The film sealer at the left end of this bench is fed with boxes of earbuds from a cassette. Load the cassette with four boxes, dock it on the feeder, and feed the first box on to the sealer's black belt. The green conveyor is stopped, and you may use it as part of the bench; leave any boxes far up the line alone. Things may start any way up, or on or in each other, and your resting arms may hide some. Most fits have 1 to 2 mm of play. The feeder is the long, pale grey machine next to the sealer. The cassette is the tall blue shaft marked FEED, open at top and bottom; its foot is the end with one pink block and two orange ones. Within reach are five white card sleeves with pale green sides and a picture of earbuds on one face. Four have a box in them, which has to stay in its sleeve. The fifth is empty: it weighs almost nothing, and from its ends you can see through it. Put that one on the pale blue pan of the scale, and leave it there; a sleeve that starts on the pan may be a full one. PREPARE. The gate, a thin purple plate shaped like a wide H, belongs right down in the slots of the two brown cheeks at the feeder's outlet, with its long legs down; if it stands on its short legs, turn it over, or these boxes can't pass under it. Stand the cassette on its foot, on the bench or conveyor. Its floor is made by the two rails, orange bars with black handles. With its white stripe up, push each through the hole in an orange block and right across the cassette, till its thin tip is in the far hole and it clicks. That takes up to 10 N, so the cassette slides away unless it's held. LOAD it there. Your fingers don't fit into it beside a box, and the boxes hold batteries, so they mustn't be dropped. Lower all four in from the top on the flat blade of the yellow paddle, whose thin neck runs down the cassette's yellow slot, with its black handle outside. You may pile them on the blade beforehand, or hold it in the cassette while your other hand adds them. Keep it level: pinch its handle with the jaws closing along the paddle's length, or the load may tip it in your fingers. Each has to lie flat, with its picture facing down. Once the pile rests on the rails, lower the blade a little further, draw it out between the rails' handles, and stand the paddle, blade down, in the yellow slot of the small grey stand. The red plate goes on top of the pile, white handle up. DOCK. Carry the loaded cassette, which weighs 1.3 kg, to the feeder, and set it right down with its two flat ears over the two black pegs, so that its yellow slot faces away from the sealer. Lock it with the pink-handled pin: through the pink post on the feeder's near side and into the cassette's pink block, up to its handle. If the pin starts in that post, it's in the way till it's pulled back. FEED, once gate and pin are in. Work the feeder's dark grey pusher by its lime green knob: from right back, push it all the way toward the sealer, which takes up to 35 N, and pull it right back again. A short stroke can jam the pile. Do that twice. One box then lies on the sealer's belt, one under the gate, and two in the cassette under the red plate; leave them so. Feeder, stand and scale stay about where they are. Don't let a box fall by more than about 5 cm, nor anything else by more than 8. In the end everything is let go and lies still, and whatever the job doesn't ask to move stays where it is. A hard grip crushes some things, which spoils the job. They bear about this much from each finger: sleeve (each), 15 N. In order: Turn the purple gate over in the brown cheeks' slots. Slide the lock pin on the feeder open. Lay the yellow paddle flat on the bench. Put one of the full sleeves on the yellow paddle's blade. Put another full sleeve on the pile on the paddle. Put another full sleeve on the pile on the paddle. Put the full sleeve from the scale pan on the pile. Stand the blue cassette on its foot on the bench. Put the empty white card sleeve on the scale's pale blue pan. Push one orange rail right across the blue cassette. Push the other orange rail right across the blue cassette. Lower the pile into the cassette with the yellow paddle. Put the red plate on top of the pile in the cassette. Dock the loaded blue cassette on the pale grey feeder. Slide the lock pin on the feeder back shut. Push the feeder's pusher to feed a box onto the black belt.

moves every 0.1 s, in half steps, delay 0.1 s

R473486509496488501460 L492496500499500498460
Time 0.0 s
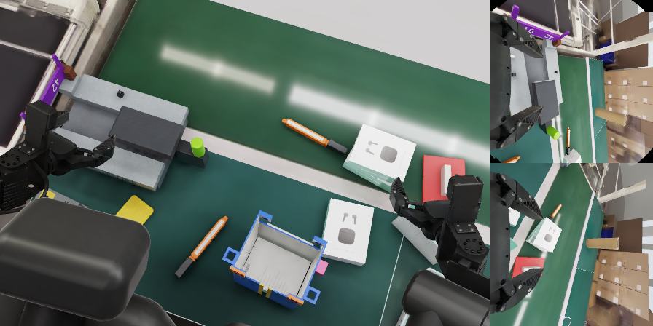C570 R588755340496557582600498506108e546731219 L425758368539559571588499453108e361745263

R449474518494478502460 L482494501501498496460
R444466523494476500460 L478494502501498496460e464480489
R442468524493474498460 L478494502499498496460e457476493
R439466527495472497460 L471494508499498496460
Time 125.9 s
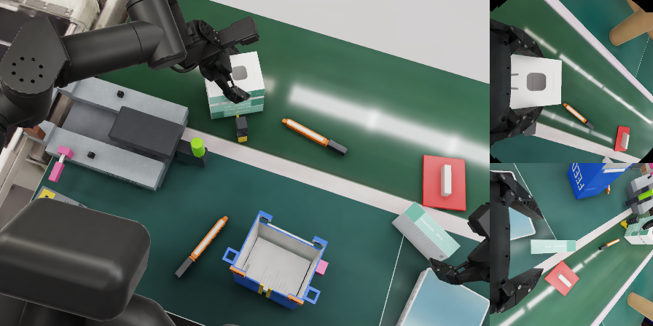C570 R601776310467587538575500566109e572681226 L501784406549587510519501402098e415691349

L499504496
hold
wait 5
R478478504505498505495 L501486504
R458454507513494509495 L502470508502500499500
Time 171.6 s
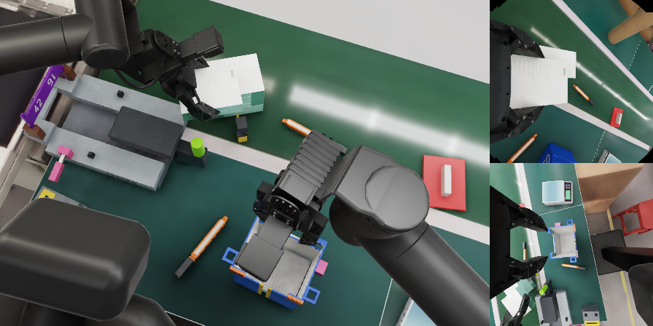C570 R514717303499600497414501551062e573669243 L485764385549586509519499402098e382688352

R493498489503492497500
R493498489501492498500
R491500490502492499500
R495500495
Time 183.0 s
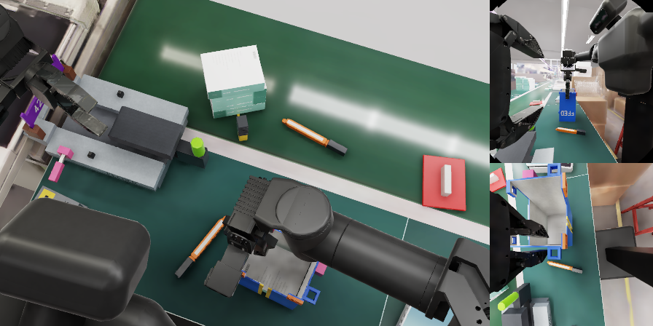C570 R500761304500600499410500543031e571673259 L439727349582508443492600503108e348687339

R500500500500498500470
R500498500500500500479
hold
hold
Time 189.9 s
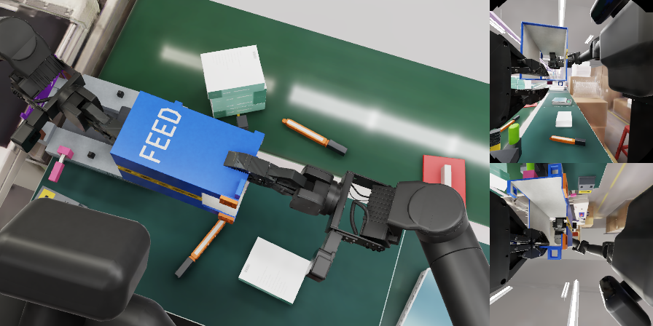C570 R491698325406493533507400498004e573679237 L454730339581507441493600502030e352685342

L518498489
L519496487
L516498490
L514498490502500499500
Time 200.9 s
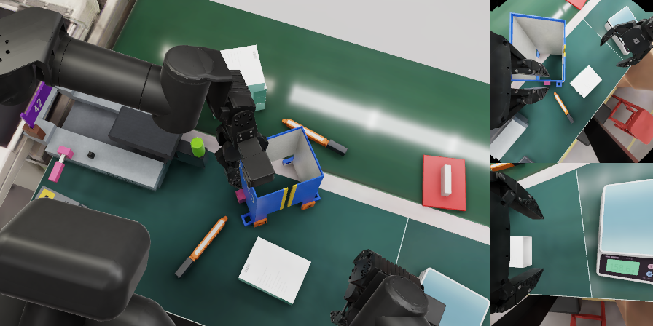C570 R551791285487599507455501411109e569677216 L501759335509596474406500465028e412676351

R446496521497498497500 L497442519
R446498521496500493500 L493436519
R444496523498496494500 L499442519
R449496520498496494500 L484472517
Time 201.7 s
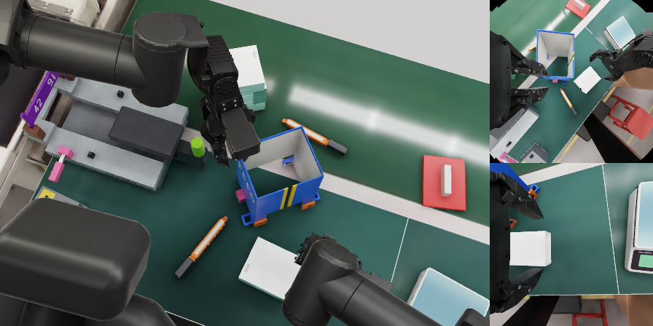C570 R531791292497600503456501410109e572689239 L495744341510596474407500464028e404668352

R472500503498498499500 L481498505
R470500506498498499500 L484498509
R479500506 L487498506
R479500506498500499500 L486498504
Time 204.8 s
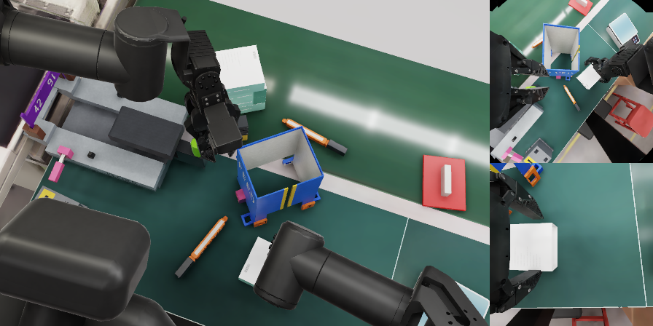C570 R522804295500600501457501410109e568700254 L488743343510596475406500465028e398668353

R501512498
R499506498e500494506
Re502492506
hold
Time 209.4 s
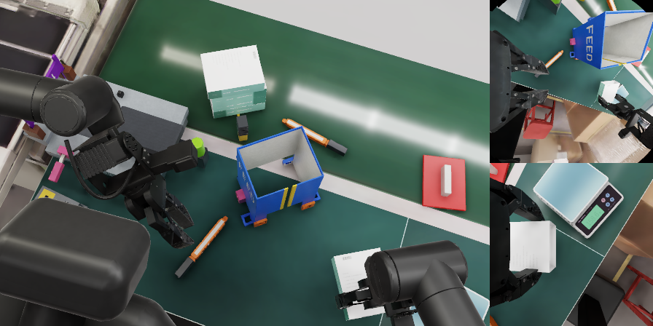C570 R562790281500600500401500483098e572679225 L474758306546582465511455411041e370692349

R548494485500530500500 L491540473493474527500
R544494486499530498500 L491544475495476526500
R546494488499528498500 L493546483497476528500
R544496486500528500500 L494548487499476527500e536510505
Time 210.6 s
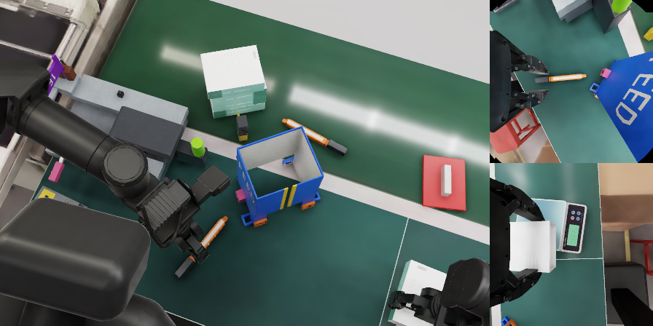C570 R587787274500600499408501539098e570675219 L474786306511599489573485433041e392703349

R515498496502512499500 L505526509509492510500e536490503
R513498494500508500500 L503518512508494508500
R511500495498506501500 L501516510508496506500
R510500497500506500500 L502514508505496505500
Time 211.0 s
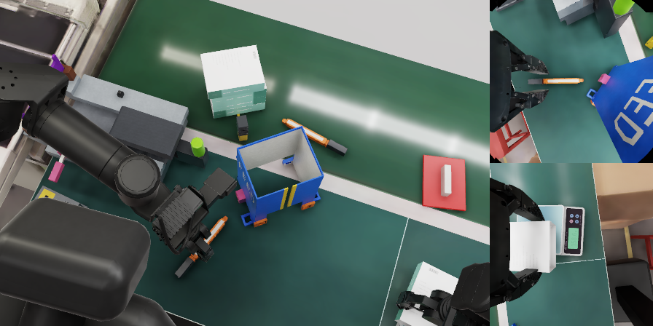C570 R590787273500600500411500546098e570675219 L475791308505600496577493437041e399703349

R507500502500506500500 L502514506503496505500e523490500
R508500500 L502514506505496505500e525488502
R508500498500504500500 L503512510507498504500
R506500500 L502508506503498505500
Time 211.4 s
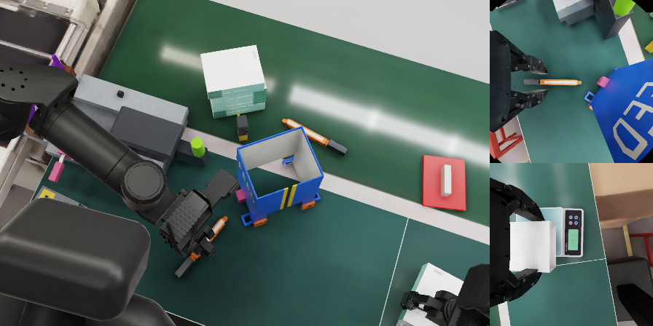C570 R591787272500600500413500549098e570675219 L475793309502600499579497439041e402702349

L501504504
hold
hold
hold
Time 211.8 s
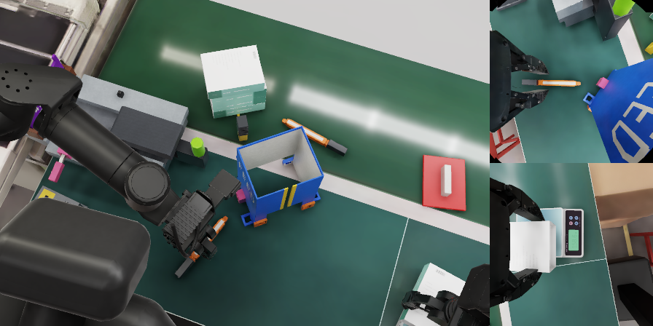C570 R592787272500600500413500550098e570675219 L476794310501600500580499440041e404702348

R514510490
R526520483
R524520481
R515520486
R514518490
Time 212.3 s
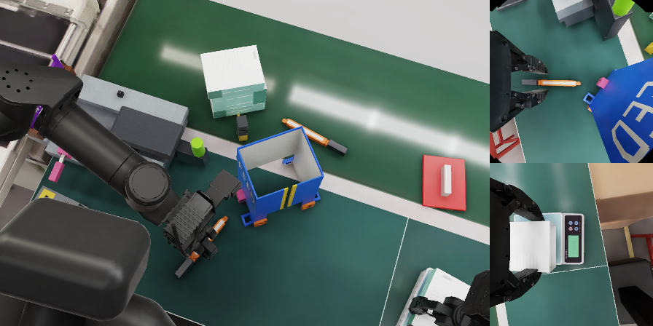C570 R596789270500600500413500550098e570676219 L476794310501600500580500440041e404702348

R511518489
R510514491
R508514492
R506512492
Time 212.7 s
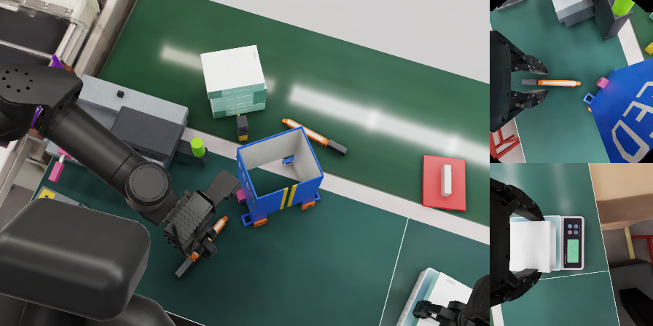C570 R598792268500600500413500550098e570676220 L476794310500600500580500440041e404702348

R503514495
R501516498
R499510498
R499504498
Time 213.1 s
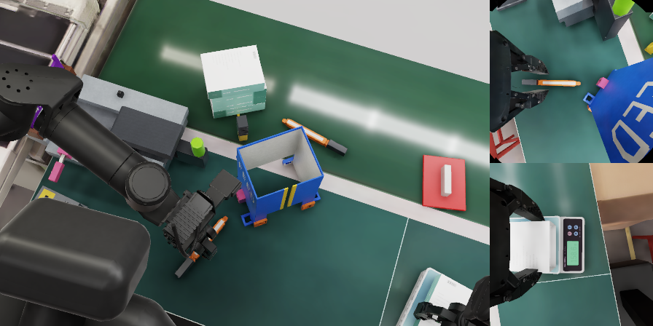C570 R600795268500600500413500550098e571677221 L476794310500600500580500440041e404702348

R499502498
hold
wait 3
R498502501499500498514 L501506496500502500500
R498500501499500498511 L502510491
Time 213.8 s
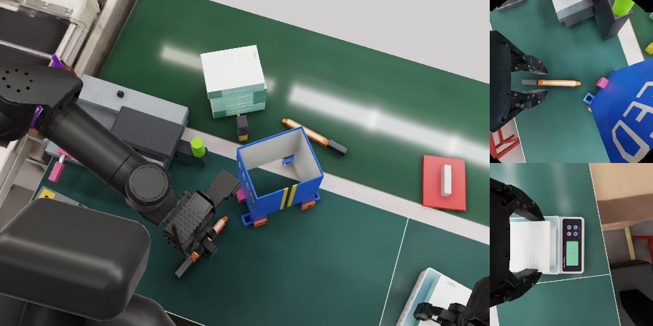C570 R600795268501600500413501550098e571678221 L476794310500600500580500440041e404703348

R498498501500502500510 L500532492
R502496501500502500505 L499552496
R504484501 L496538499
R503472503 L496512499
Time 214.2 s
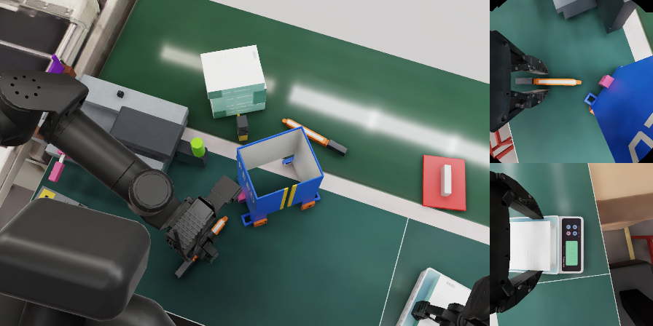C570 R599795267500600499413501550109e571677221 L476801309500600500580500440041e405705347

R503464505 L501500498
R502464506 L501498498
R502464506 L502498499
R501468504 L500500500
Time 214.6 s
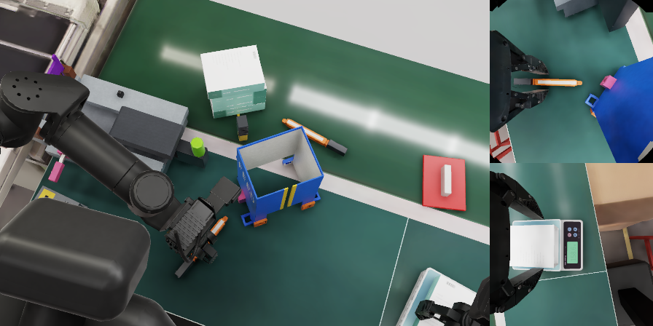C570 R599789267500600499414501550109e570676219 L475802309500600500580500440041e405706347

R501472504
R501476504
R501480504
R501484504
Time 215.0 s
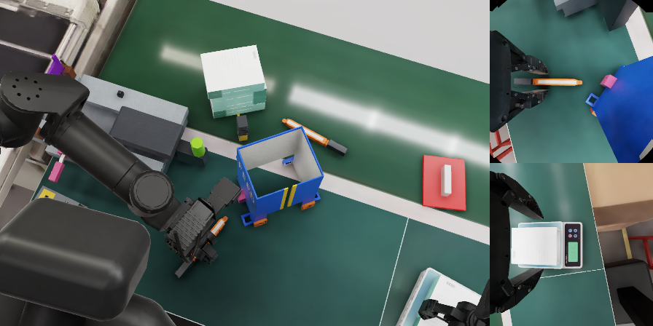C570 R599784267500600499414501550109e570674218 L475802309500600500579500439041e405706347

R501484504
R499484504
R501484504
R501490502
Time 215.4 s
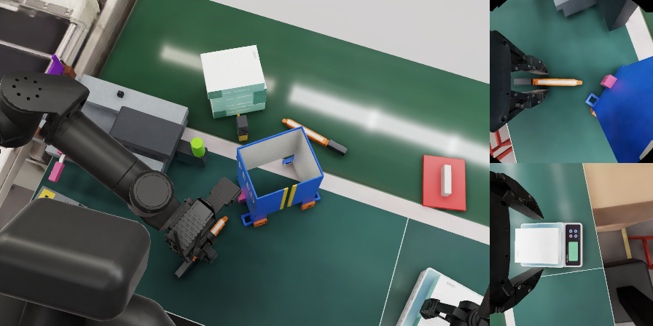C570 R599781267500600499414501550109e569673217 L475802309500600500579500439041e405706347

R501494504
R501496504
R501498504
hold
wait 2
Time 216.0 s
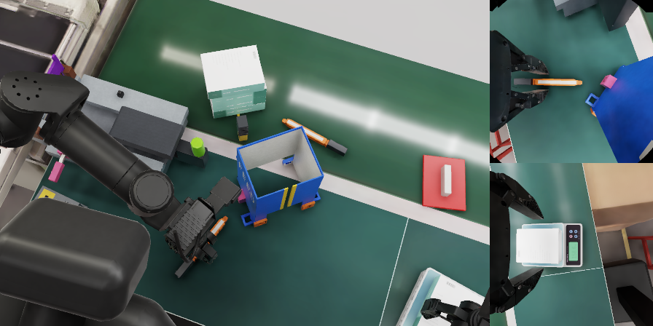C570 R599780267501600500414501550109e569673217 L475802309500600500579500439041e405706347

hold
L500500500502500499460
L500500500502500499460
L499500498500500500469
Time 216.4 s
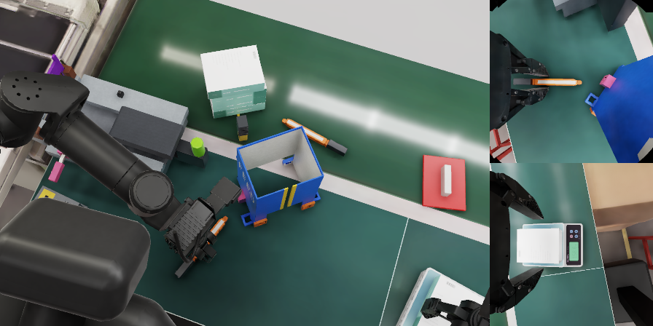C570 R600780267501600500414501550109e569673217 L476802309501600501579500439024e405706347

L500500500500500500486
L500500500500500500485
L500500500500500500485
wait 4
R464472481501504510460 L503476505
R428444463501510518460 L505450511501500498490
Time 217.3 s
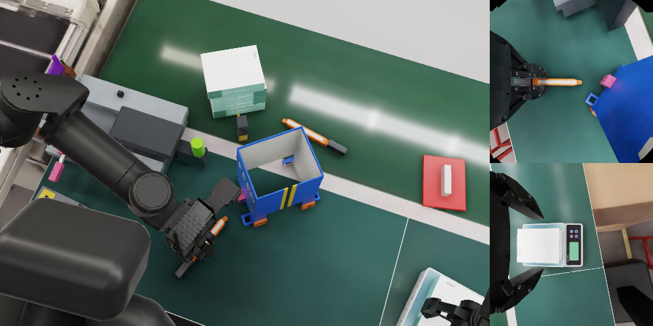C570 R598779267499600500414499551107e569672216 L475801309500600500579500439016e405705347

R433440460500512516460 L512448515503494495490
R445452471501512512460 L511460511503488495490
R448458475501512512469 L510468508501486496490
R468472480500506508479e488468485 L508478506501492496490
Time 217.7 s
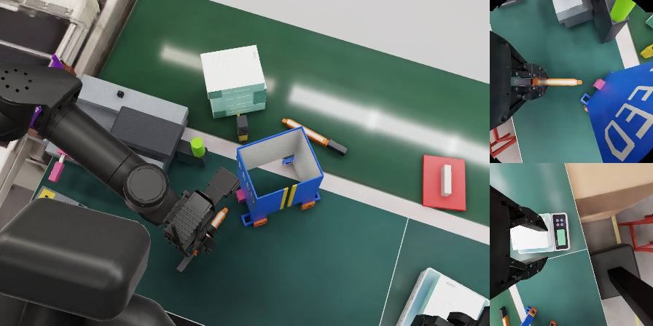C570 R584769262488599502419489557058e565667208 L477793311502600502582499443016e403702349

R467472484500508508490e487462489 L508478508501490496490e498478507
R451464486499512511500 L508474508500484494490e496476509
R445456481499514511500 L511468511500482494490
R468472488500508506500 L505480505499490496490
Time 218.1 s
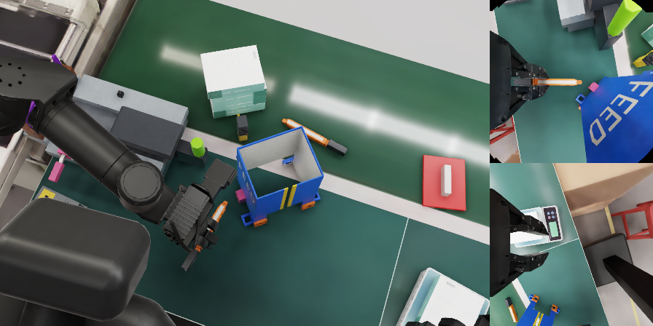C570 R576763260481598504424483562043e562661205 L478788312505600502587497450016e403699350

R467474492502510506500 L508480506501490496490
R450464499503514510500 L506476509500484494490
R443458495501516512500e469446485 L509470510498482492490e491482506
R465474493500510506500e478458495 L505480505499488496490e498480507
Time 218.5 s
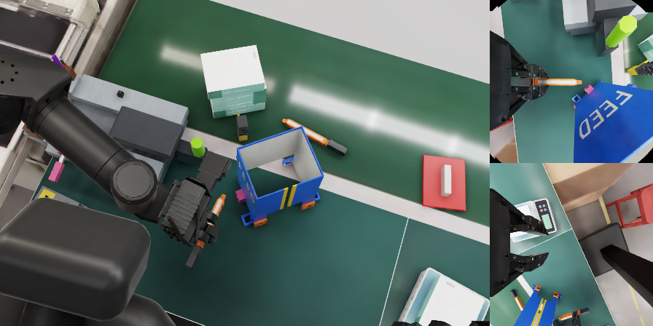C570 R566754260474596508432476569043e557654200 L480784314509600502592493460016e400698350

R464474495500510506500 L507478511501490496490
R450464507501516510500 L506476507498486494490
R444458509501518510500 L507470512500482492490
R465474501500512506500 L506480507499488496490
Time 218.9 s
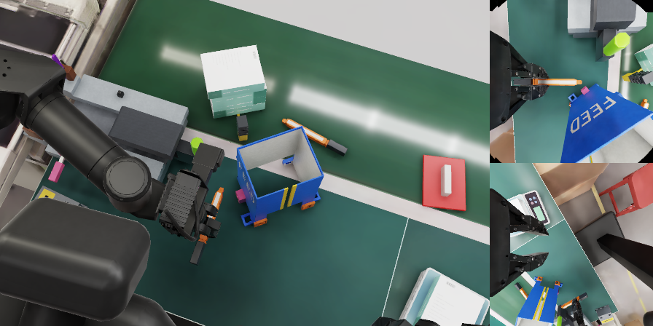C570 R556747261469594513441470575043e552646198 L481779316512599503595489470016e399696351

R464476505500512506500 L506480507499488496490
R452466515503518510500 L507472511498484494490e491486505
R444460517503518512500 L508468514500484492490e487484506
R467476507500512506500 L506476513500490494490
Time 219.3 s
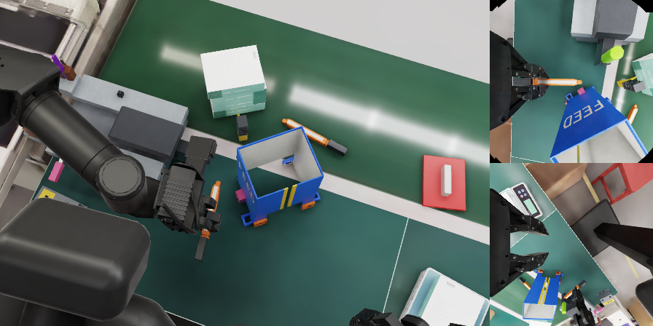C570 R547741265464592518451465580043e546640197 L482775317515599504597486480016e397695351

R466478513498512507500 L506476513500488494490
R455468524501518510500 L509470516498484492490
R447464527501520510500 L511466518497484490490
R466478513498512507500 L507478512498490494490
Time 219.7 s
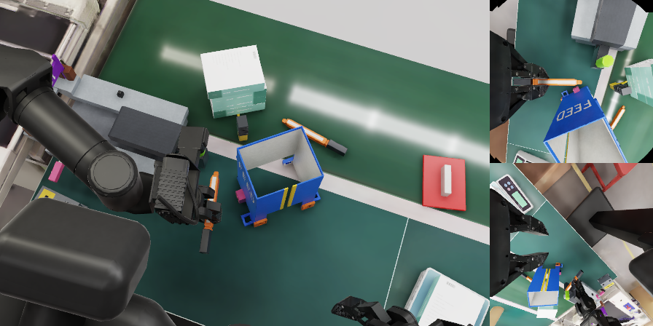C570 R538734269461589524464462585043e541634197 L483769321519598505598481489016e395694352

R467480517498512507500 L507478511498488494490
R459472532499520511500 L509472516498484492490
R450468536497522513500 L510466520498482492490
R468482519498512507500 L506476513498490494490
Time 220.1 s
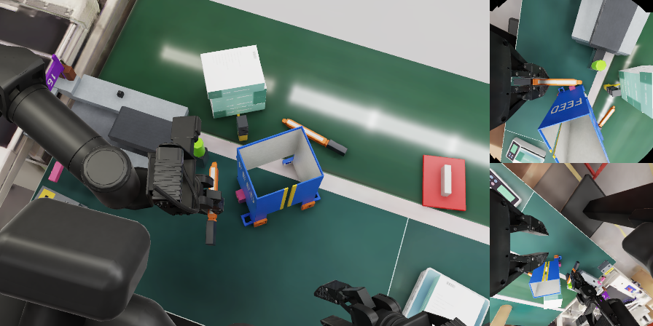C570 R530728276458586529478459589043e536628198 L485764324523597506597477499016e393694352

R469482523498512507500 L507476512498490494490
R463474539497518511500e476464527 L511472520498484492490
R456472543495520512500e471460532 L515466525497482490490
R458476544493522512500 L515464527495482491490
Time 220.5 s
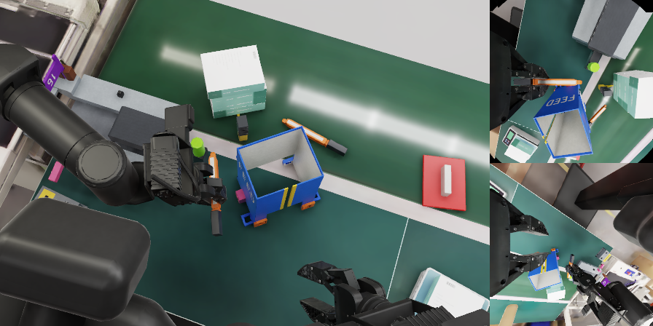C570 R523723283455583533492459591043e532622202 L486759328527596508596472509016e392693352

R459478548493522512500 L518462530495482491490
R464482545493520512500 L518464530497482490490
R468486550492520510500 L518464535495482491490
R472488557492522510500 L520462536493482489490
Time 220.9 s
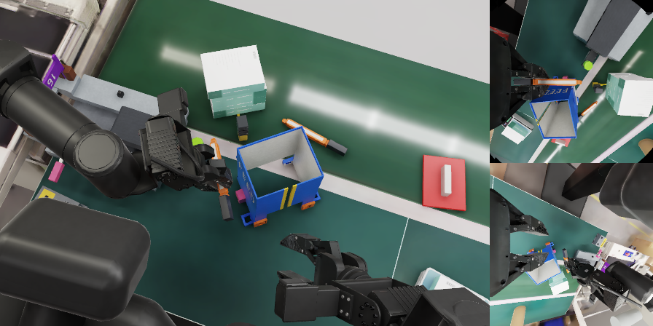C570 R515718294453580538511463592043e528616209 L490752333532594509592467521016e392693352

R473492553494520510500 L522464537495482489490
R480496555496520509500 L522468537495482491490e503518495
R486498564496522507500 L525468539494482491490e507522494
R486502566496522507500 L527468538491482490490
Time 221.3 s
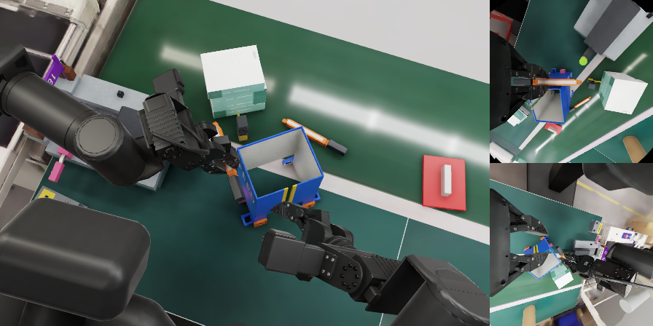C570 R511715307454577544529467590043e526611217 L494745341537593510586462533016e392694352

R490508565497520505500 L525470541491484490490
R495510568499520504500 L524472543493484489490
R498510569501520504500e519498549 L524474543494484491490
R499510544500512500500e516502529 L515484527495490495490
